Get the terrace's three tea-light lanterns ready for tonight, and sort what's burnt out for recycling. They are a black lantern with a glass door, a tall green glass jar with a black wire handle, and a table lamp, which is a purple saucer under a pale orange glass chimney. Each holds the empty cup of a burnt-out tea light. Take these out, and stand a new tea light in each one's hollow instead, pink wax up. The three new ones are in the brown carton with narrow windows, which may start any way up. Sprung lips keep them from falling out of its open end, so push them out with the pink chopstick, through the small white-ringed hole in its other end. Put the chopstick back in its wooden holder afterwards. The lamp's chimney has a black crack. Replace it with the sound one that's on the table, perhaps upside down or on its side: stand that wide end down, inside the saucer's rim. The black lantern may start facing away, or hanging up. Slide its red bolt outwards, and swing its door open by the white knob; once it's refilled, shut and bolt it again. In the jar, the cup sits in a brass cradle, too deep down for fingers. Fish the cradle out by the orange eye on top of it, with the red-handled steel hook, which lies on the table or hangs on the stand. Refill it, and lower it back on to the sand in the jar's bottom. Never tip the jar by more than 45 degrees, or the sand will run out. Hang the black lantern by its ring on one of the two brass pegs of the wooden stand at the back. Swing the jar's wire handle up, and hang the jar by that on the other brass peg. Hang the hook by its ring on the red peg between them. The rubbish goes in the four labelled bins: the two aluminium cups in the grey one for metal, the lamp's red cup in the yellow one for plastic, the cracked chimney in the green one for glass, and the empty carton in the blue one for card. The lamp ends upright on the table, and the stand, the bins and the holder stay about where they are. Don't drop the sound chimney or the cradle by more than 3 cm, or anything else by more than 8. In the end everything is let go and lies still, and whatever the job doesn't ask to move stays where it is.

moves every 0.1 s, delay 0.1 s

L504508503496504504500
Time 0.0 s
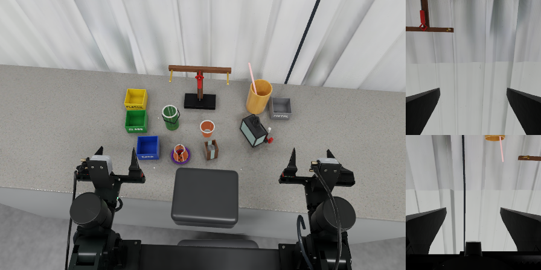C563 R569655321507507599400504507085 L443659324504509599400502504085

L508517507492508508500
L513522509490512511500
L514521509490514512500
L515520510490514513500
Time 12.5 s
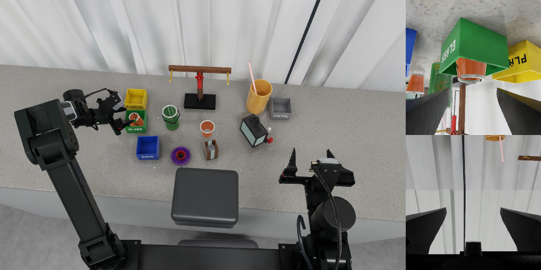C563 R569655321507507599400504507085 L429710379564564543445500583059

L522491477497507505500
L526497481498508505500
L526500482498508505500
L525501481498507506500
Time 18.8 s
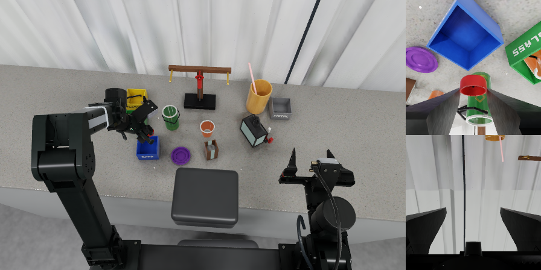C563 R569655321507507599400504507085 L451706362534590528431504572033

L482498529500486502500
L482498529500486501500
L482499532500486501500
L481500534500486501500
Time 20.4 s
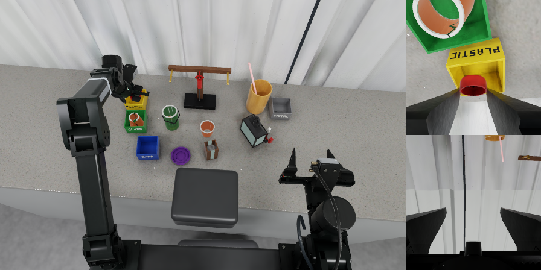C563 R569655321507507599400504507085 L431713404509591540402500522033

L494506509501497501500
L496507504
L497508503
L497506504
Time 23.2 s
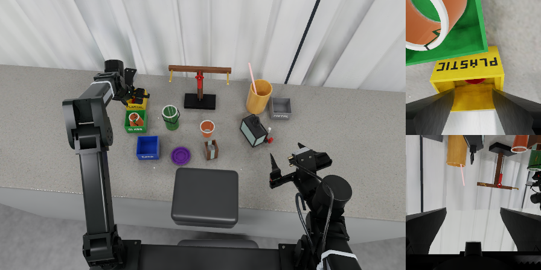C563 R556671328468526591408513464085 L429719406507591540402499518047

R480508511500482493500 L503472475506502499500
R483508508500485494500 L505481476506502498500
R485508507499486495481 L506481477508502498500
R485509507498486496481 L506480474509502498500
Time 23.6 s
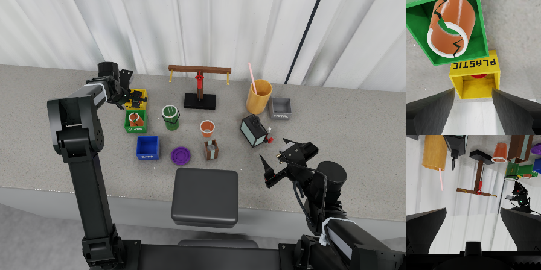C563 R549676332452532582418518445081 L430711396508589544402500519047

R485512506497486496489 L507479471510503498500
R489509503498491497500 L505484484508502498500
R489509503498490497500 L505485484508502498500
R487512505497488496500 L506484476508503498500
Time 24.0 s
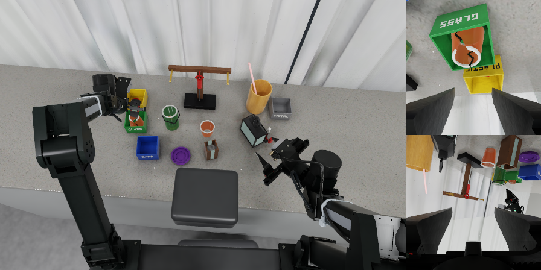C563 R545679334443537573428520434066 L432705385511585551402500521047

R485514505496486496500 L507480470509503498500
R489510501496490497500 L505483483507502498500
R489511501496490497500 L505484483507502498500
R487513503496488497500 L506484474508503498500
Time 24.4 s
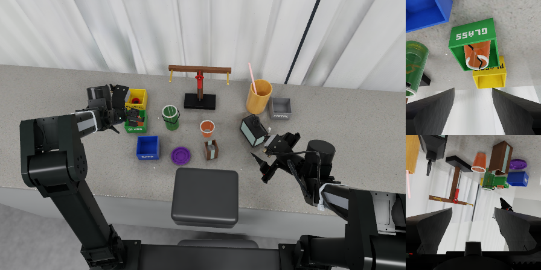C563 R541683337436542564438520424066 L434701375514581557403500523047

R486515504496487496500 L507481469509503498500
R489510501497490498500 L505485482508503498500
R489511501496490498500 L505485482507503498500
R487513503495488497500 L506484474508503498500
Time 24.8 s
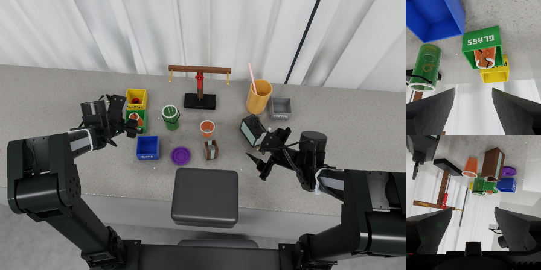C563 R537687339430548553449520416066 L435696364517576563403500526047

R486515503495487496500 L508480469509503498500
R490512499496490498500 L506485481507502499500
R489512500496489498500 L506485481507502499500
R485514503495487497500 L506484473508503498500
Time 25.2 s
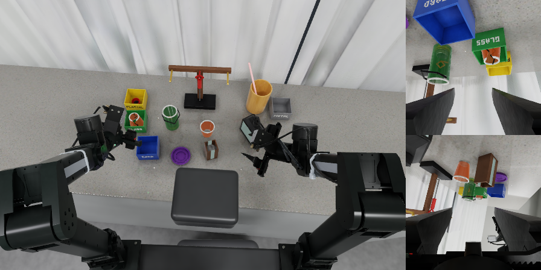C563 R533691341427553542462519410066 L437692354519570568404500527047

R484515502495486497500 L507483471508503498500
R483518502493483496500 L505488485506503498500
R481521504492481495500 L503493496503502499500
R479523503492479494500 L502496501
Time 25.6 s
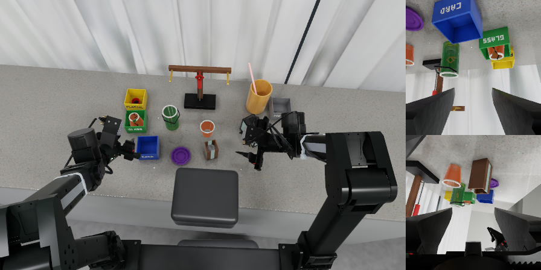C563 R527696345424560525480516403066 L438688345522565572404500529047

R480524501491479494500 L502497501
R488517498493487496500 L502497501
R491515496494489496500 L502497501
R490514500494488496500 L502497501
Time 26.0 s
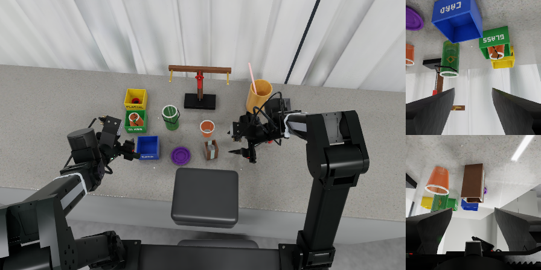C563 R521703348425566505502510400066 L439687345522565573405499530047

R489515500494488496500 L501498500
R493512496494492497500
R495511495495493498500
R495510497495494498500
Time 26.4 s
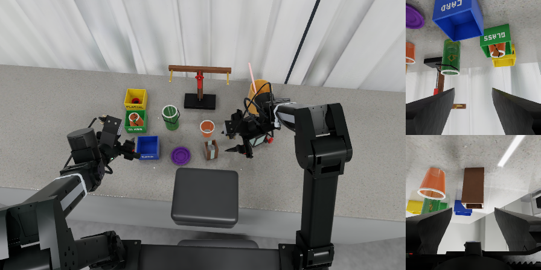C563 R518706350428569493515506401066 L439687345523564573405499530047

R495510496495494498500
R495509496495494498500
R496509496495495498500
R496509496495495498500
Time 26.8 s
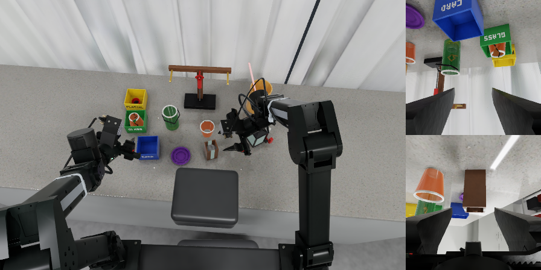C563 R515708351430571487522504403066 L439687345523564573405499530047

R497508495495496499500
R498506494496497500500
R500504494496499500500
R500503495497500500500
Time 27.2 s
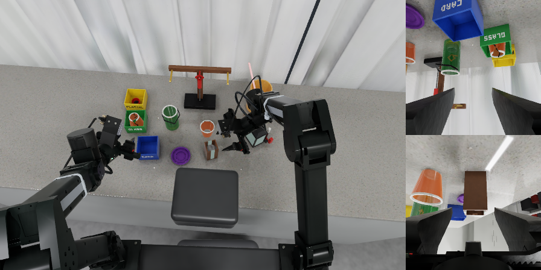C563 R514710351432571483527502404066 L439687345523564573405499530047

R500504495497500500500
R500504495497500500500
R500503495
R500501497
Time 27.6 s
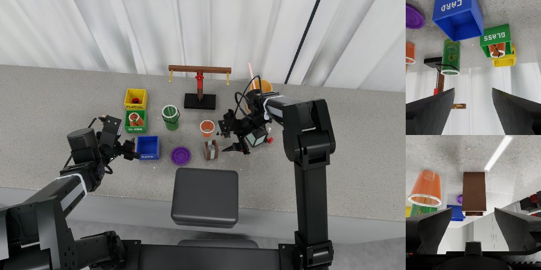C563 R515710351432571482527501404066 L439687345523564573405499530047

R500501498
hold
hold
hold
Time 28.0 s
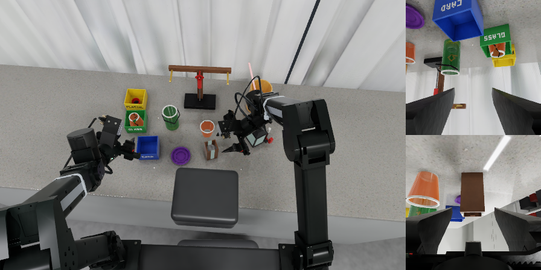C563 R515711350432571481527500404066 L439687345523564573405499530047

hold
R493505499
R487510498501501501500
R488509499
R490507502
R492507502
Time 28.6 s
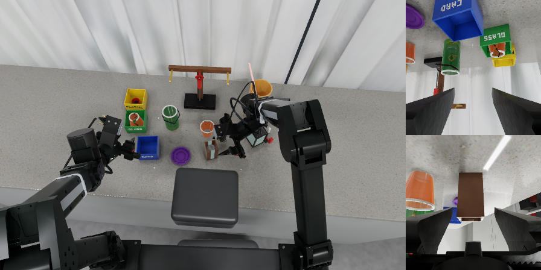C563 R511714349432571481527500404066 L439687345523564573405499530047

R491508500
R494504500
R495503501
R495504501
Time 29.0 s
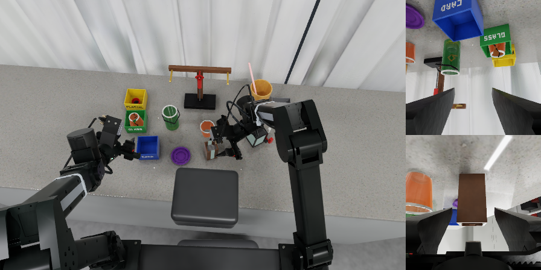C563 R509716348432571482527501404066 L439687345523564573405499530047

R494505500
R494506500
R495505501
R497503501
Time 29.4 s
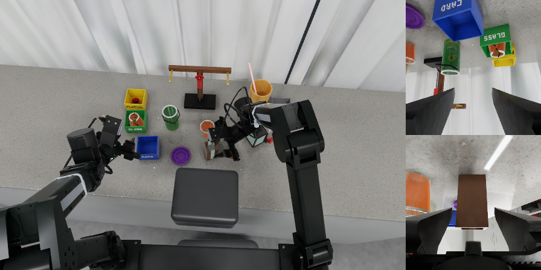C563 R507718348432571482527501404066 L439687345523564573405499530047

R499500502
R499500502500500500467
R499500502500500500467
R499499501500500500480
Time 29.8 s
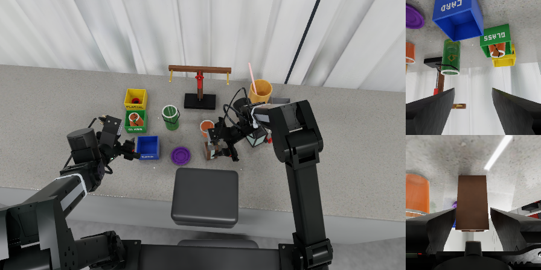C563 R507719348432571482526500404047 L439687345523564573405499530047

R499499501500500500492
R499499501500500500492
R500499501500500500492
hold
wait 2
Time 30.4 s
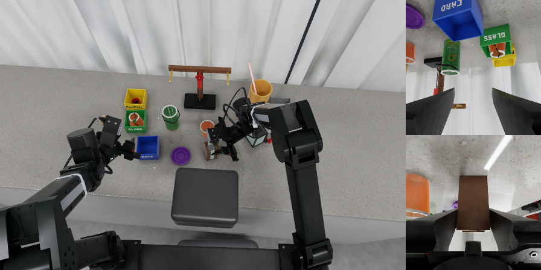C563 R506719348432571481527500404042 L439687345523564573405499530047

hold
R501490500500501500490
R501481501499502500490
R501481501495508500490
R501488501491513499490
R501495500488517499490
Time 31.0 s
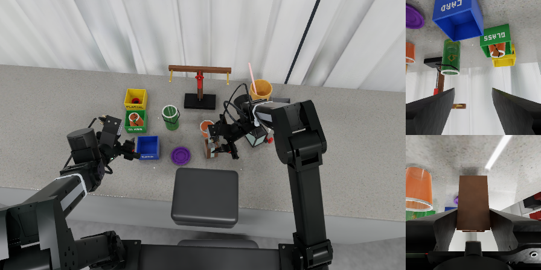C563 R507714348432571482521496402042 L439687345523564573405499530047

R500496500487518500490
R500495501488519500490
R499494502488519500490
R499494502488519501490
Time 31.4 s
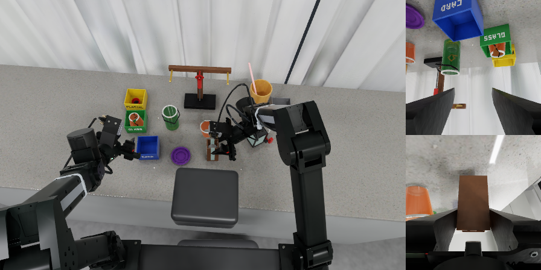C563 R508714347431571486498479402042 L439687345523564573405499530047

R499495502488518501490
R498495502488518500490
R497494502489518500490
R497494502489518500490
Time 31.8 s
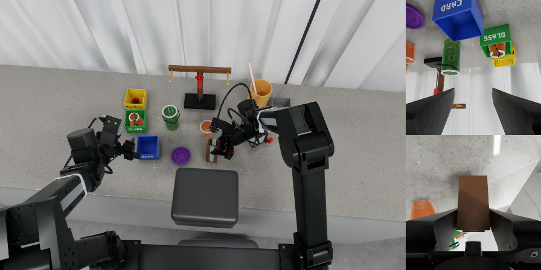C563 R508714347430570490476463410042 L439687345523564573405499530047

R497496502489518500490
R498496502489518499490
R499497502489518498490
R499496503490518498490
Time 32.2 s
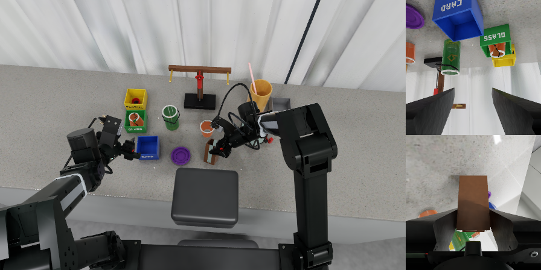C563 R507714346429571495456450425042 L439687345523564573405499530047

R500497503490518499490
R500497504490519499490
R500497504489519499490
R499496504489518498490
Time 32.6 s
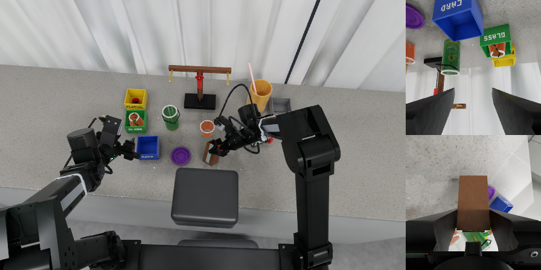C563 R508714346431572499439441446042 L439687345523564573405499530047

R500496504490518498490
R500497503490518498490
R500497503490519498490
R500497504490519499490
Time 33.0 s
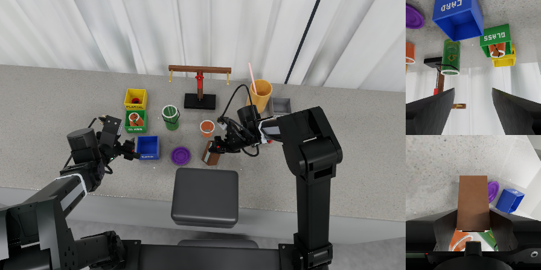C563 R508714345433575503428437472042 L439687345523564573405499530047

R500496504490518499490
R501496505490518500490
R500497504491519500490
R500497504491519500490
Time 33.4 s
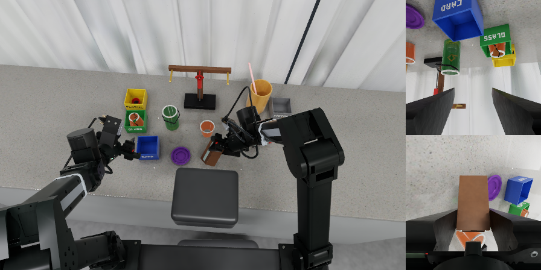C563 R508714345436576505424435499042 L439687345523564573405499530047

R500497504491519501490
R501496505491519502490
R501496505491519502490
R500496505492520502490
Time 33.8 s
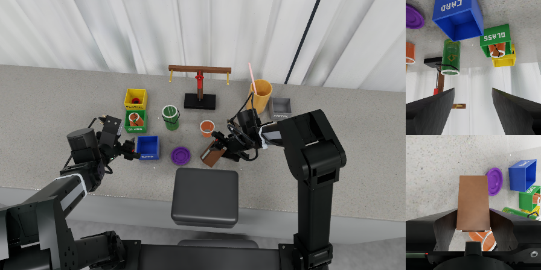C563 R509714345437577509427437527042 L439687345523564573405499530047

R500496505492520502490
R500496505492520503490
R501496506492520503490
R501496505492519503490
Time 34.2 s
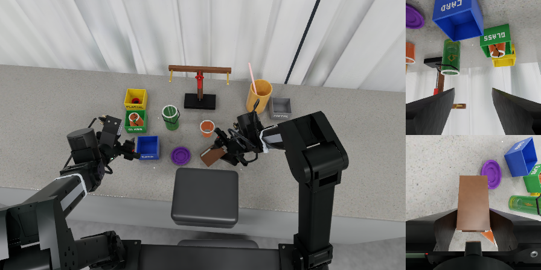C563 R509714344437577513439441553042 L439687345523564573405499530047

R500496505493519503490
R500497505493520504490
R500497506493520504490
R501497506492520504490
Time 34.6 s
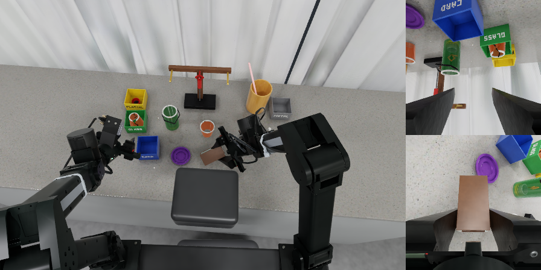C563 R510715344438576517456448573042 L439687345523564573405499530047

R501497506492520505490
R501498505492520505490
R501499505493519505490
R501499506493519506490
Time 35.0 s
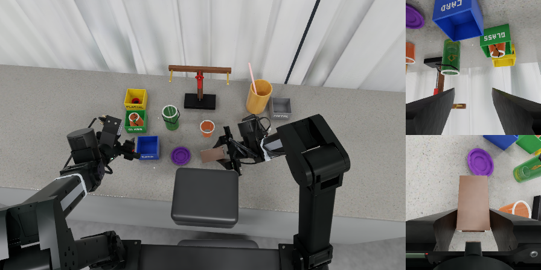C563 R510715343438576521478457588042 L439687345523564573405499530047

R501499506493519506490
R501501505492520506490
R501503504492520506490
R501504504492520507490
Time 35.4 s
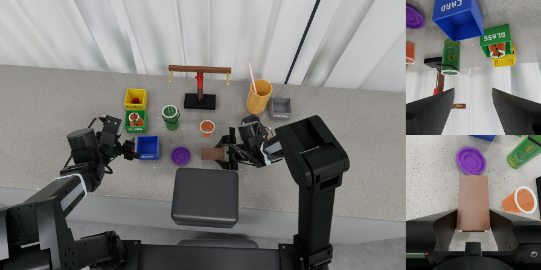C563 R510716343438574526502468595042 L439687345523564573405499530047

R501503505492519507490
R501503505492519507490
R502503504492520507490
R502503503492520507490
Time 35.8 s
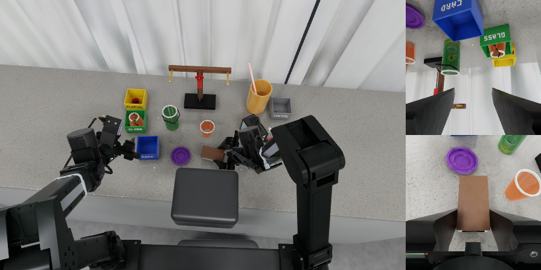C563 R511719343439573531526482595042 L439687345523564573405499530047

R502503504492520507490
R501502505493518507490
R502502504494517507490
R501500504497511504490
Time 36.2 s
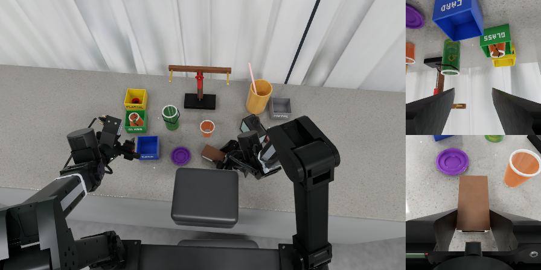C563 R511721343440572535548497588042 L439687345523564573405499530047

R501498504500506501490
R501497504502503500490
R501497504503502500490
R500497504503501500490
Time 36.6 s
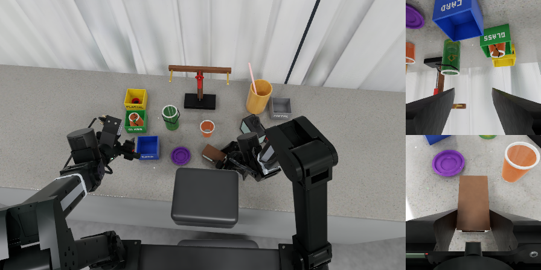C563 R511721343441572537554501584042 L439687345523564573405499530047

R501497504
R501498503
R500498502
hold
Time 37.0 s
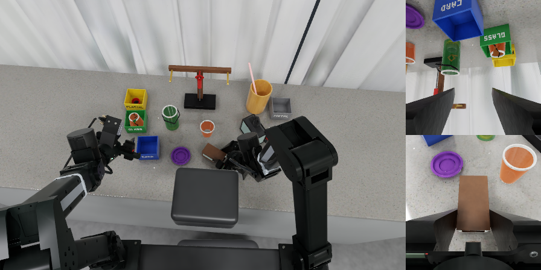C563 R511721344441571538554500584042 L439687345523564573405499530047

hold
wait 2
R499509501 L509504501495496498500
R498518502 L518509502491491496500
R498516500 L523512502487487495500
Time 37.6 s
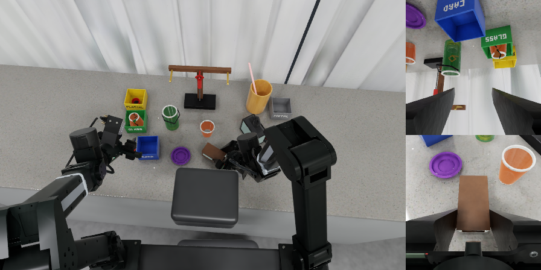C563 R511723344441571539554499584042 L441688345522566572404502528047

R499506500 L522513502485485495500
R499500502501500501525 L521514502485484495500
R500501501501500500525 L521515501485483495500
R500503500500500500517 L521514500485483495500
